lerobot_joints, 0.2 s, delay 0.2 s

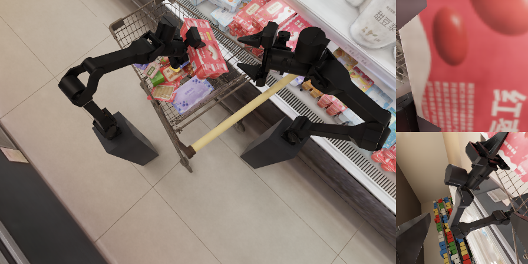R joints 3 57 68 -26 -14 100, 160 -106 577, 35 90 -25, -32 -14 -94, 85. L joints 8 95 68 -7 17 -73, 300 24 382, 34 -76 -55, 13 -54 83, 60. Camera -225 16 1149, 24 0 -97, 3 -100 1
{"right_j1.pos": 2.6, "right_j2.pos": 57.0, "right_j3.pos": 67.9, "right_j4.pos": -25.9, "right_j5.pos": -14.3, "right_j6.pos": 100.5, "right_grip.pos": 99, "left_j1.pos": 8.3, "left_j2.pos": 95.0, "left_j3.pos": 67.7, "left_j4.pos": -7.4, "left_j5.pos": 17.2, "left_j6.pos": -73.0, "left_grip.pos": 70}

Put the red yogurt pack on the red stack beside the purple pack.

{"right_j1.pos": 2.6, "right_j2.pos": 57.0, "right_j3.pos": 67.9, "right_j4.pos": -25.9, "right_j5.pos": -14.3, "right_j6.pos": 100.5, "right_grip.pos": 100, "left_j1.pos": 6.5, "left_j2.pos": 82.5, "left_j3.pos": 58.6, "left_j4.pos": 10.2, "left_j5.pos": 19.7, "left_j6.pos": -95.5, "left_grip.pos": 57}
